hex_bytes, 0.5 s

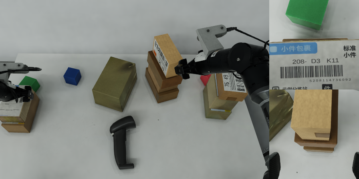R 181 520 429, -31 80 51, 92 11 38, 79. L -404 688 420, 0 92 39, 100 0 -1, 93. Camera 779, 2 83 55, 100 -3 0

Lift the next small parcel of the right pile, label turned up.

91772590B7577B083B2BC7F27FF6ED800800800000
